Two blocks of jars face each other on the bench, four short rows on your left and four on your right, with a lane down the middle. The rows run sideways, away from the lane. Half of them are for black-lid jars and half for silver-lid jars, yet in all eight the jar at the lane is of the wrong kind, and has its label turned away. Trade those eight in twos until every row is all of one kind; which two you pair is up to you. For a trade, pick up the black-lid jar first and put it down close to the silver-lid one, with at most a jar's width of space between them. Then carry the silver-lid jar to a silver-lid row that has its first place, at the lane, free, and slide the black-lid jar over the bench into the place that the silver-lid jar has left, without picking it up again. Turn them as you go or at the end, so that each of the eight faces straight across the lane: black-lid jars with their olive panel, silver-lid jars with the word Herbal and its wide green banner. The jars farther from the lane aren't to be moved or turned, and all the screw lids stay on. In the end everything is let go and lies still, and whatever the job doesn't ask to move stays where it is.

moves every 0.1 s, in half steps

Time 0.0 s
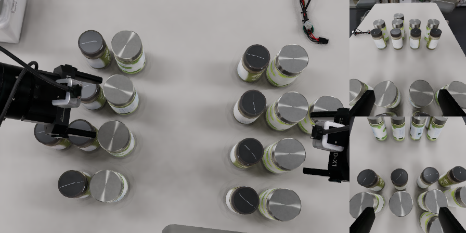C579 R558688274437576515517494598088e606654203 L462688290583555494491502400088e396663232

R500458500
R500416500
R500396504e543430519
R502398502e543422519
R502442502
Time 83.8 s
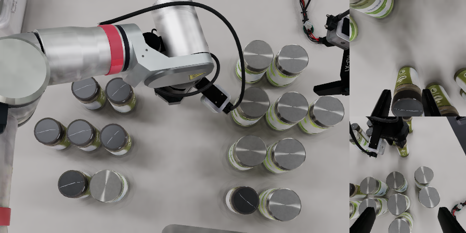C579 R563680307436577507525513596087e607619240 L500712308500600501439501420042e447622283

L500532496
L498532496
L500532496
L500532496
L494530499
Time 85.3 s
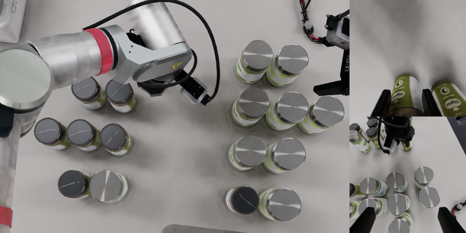C579 R563680307436577507525513596087e607619240 L490723315500600501439500421042e445629282

L475502513
L476502515
L476502515
L478502515
L478502515
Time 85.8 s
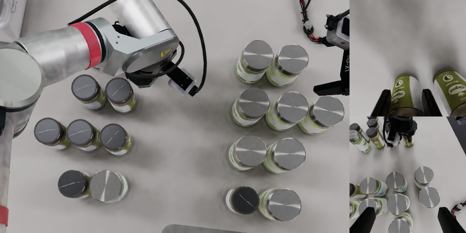C579 R563680307436577507525513596087e607619240 L484723320500600501439501421042e443630282

L477502513
L475502513
L476502515
L476502515
L477502513
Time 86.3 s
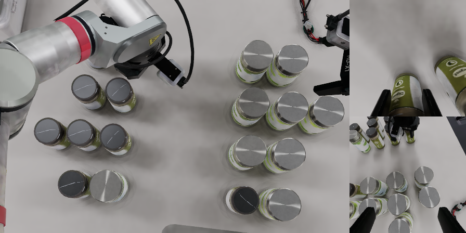C579 R563680307436577507525513596087e607619240 L479723325500600501439501421042e441630282

L485504506
L492504501
L501486494
L509468489
L515426490
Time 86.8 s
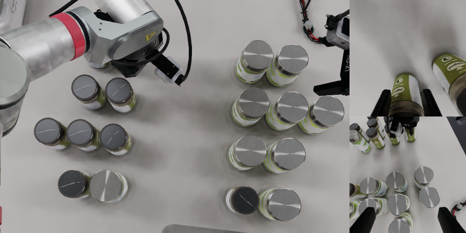C579 R563680307436577507525513596087e607619240 L478718324500600500440500420042e439627282

L515394490
L534404466500502498534
L551428438500502498534
L531464456500454500521
L507488491502406500500
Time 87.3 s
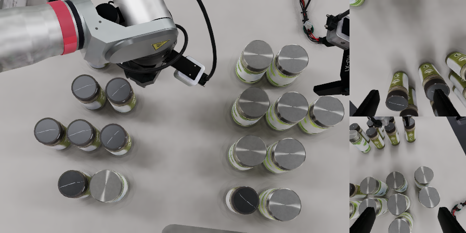C579 R563680307436577507525513596087e607619240 L486701315500600500462500407075e435614284

L496500500500442500500
L500500500500490500500
hold
hold
L518504486498504500500e512504501
L566512448498516498500e538510501
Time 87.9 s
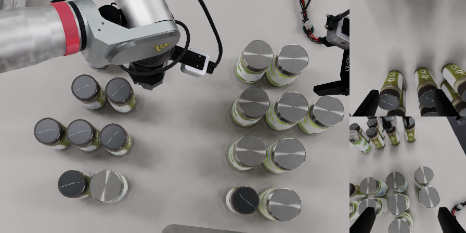C579 R563680307436577507525513596087e607619240 L489702313500600500474500403075e438615283

L624520393498532496500e570518500
L658524342495546493500e596524495
L662520303493550489500e609526485
L642512286493550489500e608526475
L612504289493548489500e599524468
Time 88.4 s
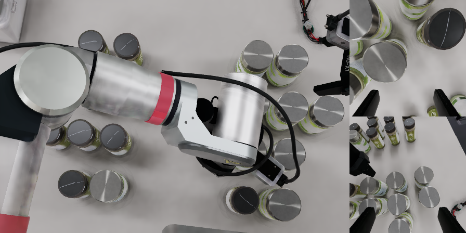C579 R563680307436577507525513596087e607619240 L525707267507600494438499421075e460621280

L574500324493538489500e577518469
L539498389495524493500e546510478
L513498456498508498500e519504492
L503498492
hold
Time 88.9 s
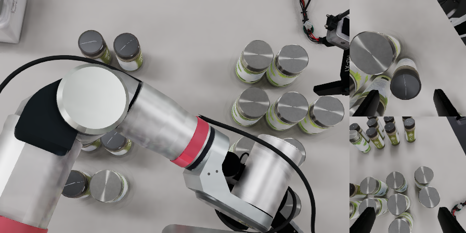C579 R563680307436577507525513596087e607619240 L532706248509599490428500431075e470623276

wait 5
L502510500
L502522500
L498532498
L496532498
L498532498
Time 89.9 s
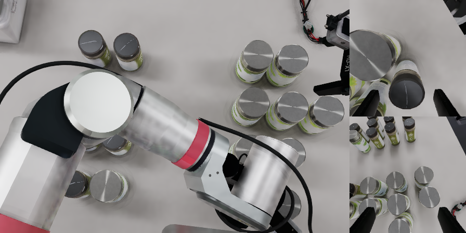C579 R563680307436577507525513596087e607619240 L533711248510599490428500431075e471626276

L498532498
L498530498
L498530498500502500489
L498532498500502500489
L498520498500500500472
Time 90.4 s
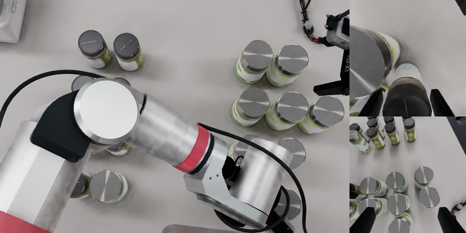C579 R563680307436577507525513596087e607619240 L533719248510599490428500431061e472630274

L498508498500500500477
L498504498500500500487
L498504496500500500486
L498504496500500500486
L490496499
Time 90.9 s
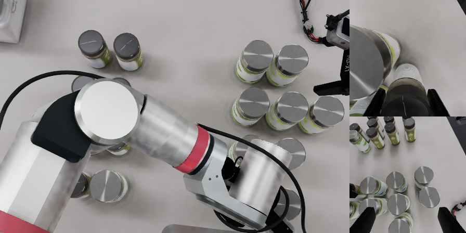C579 R563680307436577507525513596087e607619240 L533719248510599490428501431057e472630274

L482488502
L473478511
L468472516
L460470517e454486522
L456468515e450486520
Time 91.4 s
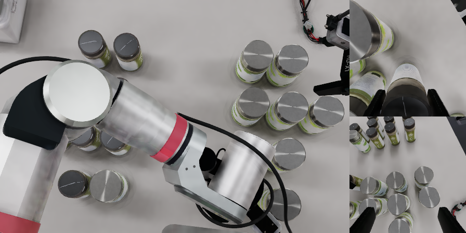C579 R563680307436577507525513596087e607619240 L524713251509599490427500431057e464627278

L475482509
L494496503
hold
hold
L490498503500516500490
L479498507500530500490
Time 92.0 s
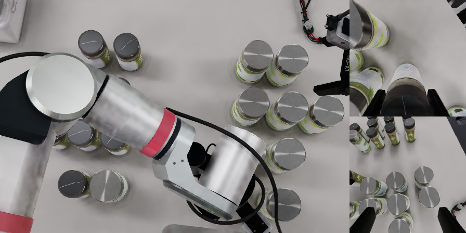C579 R563680307436577507525513596087e607619240 L520711252509599489422500438057e459625280

L473500511500534500490
L471500511500534500490
L471500510500534500490
L471500510500534500490
L473500509500534500490
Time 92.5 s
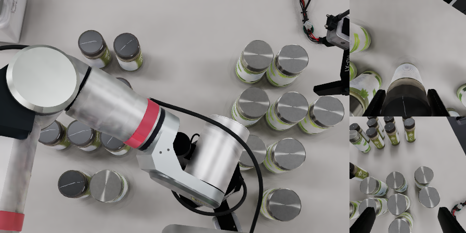C579 R563680307436577507525513596087e607619240 L514712254506599487407501464057e455623282

L473500509500534502490
L471500510500534502490
L471500511500534500490
L471500511500534500490
L471500510500534500490
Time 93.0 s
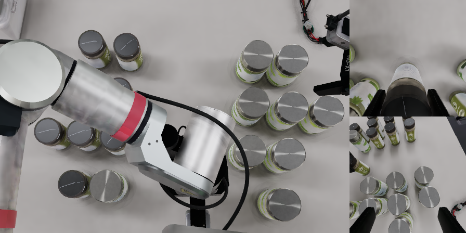C579 R563680307436577507525513596087e607619240 L506712257501599486400501500057e451621283

L471502510500534502490
L471504510500534502490
L483504506500518500490
L483506506500518500490
L477508509500530500490
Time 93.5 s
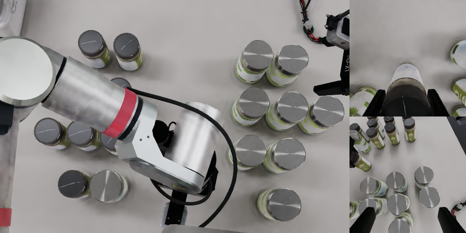C579 R563680307436577507525513596087e607619240 L501712259497599486403501523057e448620283

L481506506500518502490
L481506506500518502490
L475510507500530500490
L481508506502520500490e484512500
L482506504500520500490e484514500
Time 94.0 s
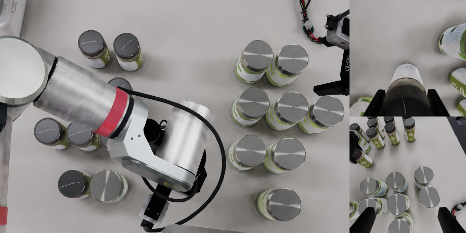C579 R563680307436577507525513596087e607619240 L496714261494599488410500543057e445621283

L478508505498530500490
L483506506500518500490
L480508504500520500490
L477510507500530500490
L480508504500518502490
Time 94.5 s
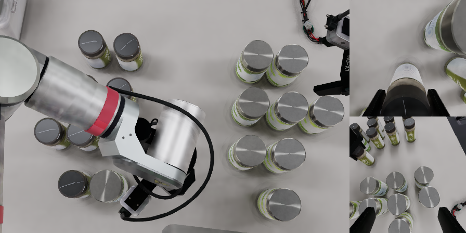C579 R563680307436577507525513596087e607619240 L491716263492599489423501564057e443621283

L482506504500520502490e484514498
L477508509500530500490e478516499
L484506504500518500490
L492508501500504500506
L496514498
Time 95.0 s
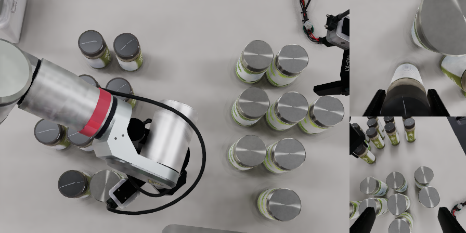C579 R563680307436577507525513596087e607619240 L488718264490599491434500575057e440623283

L498512498
L500506498
L500502500500500500516e492516497
L498502500500500500516e490516497
L500484498500500500510
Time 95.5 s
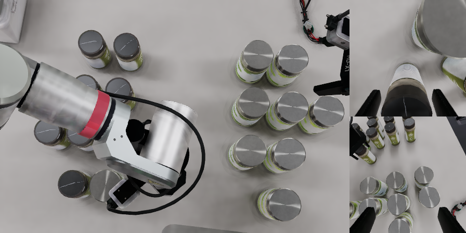C579 R563680307436577507525513596087e607619240 L488719264490599491434500575071e439626283

L498468500
L500438502
L500416502
L473424495502500498512
L442442485500500500513e443440497
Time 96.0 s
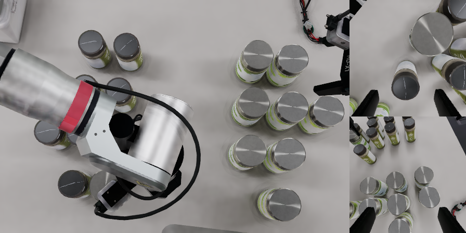C579 R563680307436577507525513596087e607619240 L483703262490599490434501575080e434615283

L458470489500500502507e467460496
L488490501
hold
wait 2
L461514493495502507500e477510497
L392536471486508518500e442522489
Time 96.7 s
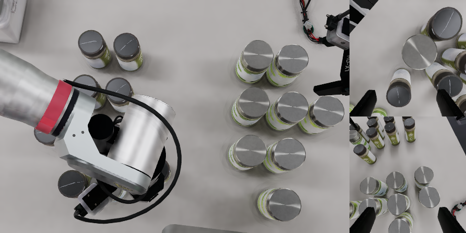C579 R563680307436577507525513596087e607619240 L474702260486598488436500577084e428611283

L376540458482508520500e436524485
L436520473489502511500e467514490
L487504491
L500500498
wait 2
L500502500502502496500e490506497
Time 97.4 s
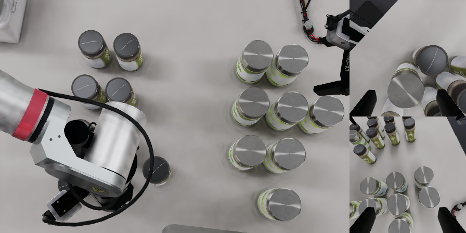C579 R563680307436577507525513596087e607619240 L462706256479596483438500578084e420614281

L500504500509502487500e469512490
L500504500514500482500e453514481
L502500498512498484500e460512485
L502500498505498491500e481506492
hold
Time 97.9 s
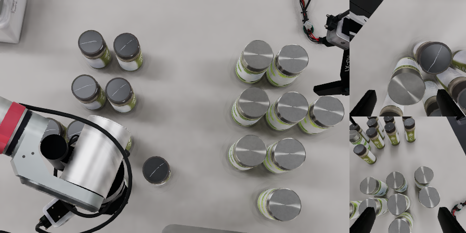C579 R563680307436577507525513596087e607619240 L462706256489599491437500578084e413616278

hold
hold
hold
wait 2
L500510500
L500522502
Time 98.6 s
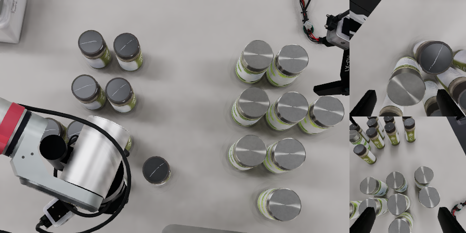C579 R563680307436577507525513596087e607619240 L462708256490599491437500578084e413617278

L500530500
L500530500
L500528498
L500526498
L500526498500500502489
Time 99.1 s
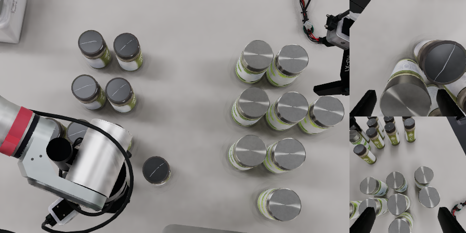C579 R563680307436577507525513596087e607619240 L462715256489599491437500578082e414622278

L500528500500500502489
L500516500500500500472
L498506498500500500477
L498502500500500500487
L500500500500500500487
